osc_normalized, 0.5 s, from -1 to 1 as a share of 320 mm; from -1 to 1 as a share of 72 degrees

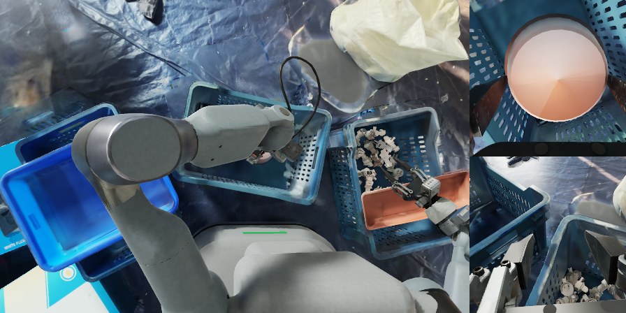R 283 -359 384, 69 50 -51, 59 -80 1, 51. L 340 35 317, -8 -10 -99, -81 59 1, 93. Camera 297 218 1253, 1 -11 -99, 0 -99 11

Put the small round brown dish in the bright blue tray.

[-0.073, 0.335, -0.001, 0.015, -0.042, 0.211, -0.01, 0.022, 0.393, 0.176, 0.070, -0.182, -0.203, -0.02]
